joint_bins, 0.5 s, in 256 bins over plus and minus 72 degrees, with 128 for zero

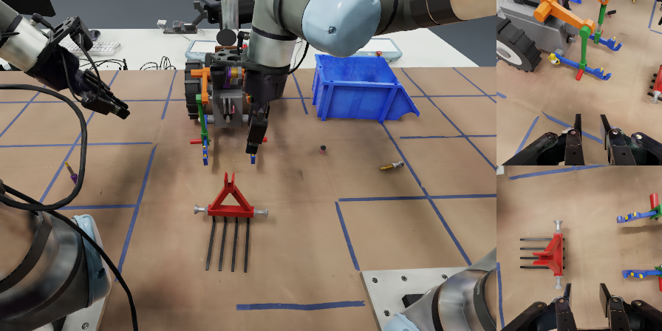R joints 114 -94 119 -116 -81 -60, 324 -37 183, -7 16 -98, 99 -9 -9, 38. L joints -66 -74 -132 -67 54 92, 414 239 210, 20 -56 -80, -92 -39 4, 25. Camera -127 -1 562, 71 -5 -70, -5 -100 1

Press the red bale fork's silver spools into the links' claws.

140 131 125 130 121 140 110 128 128 128 129 128 127 71
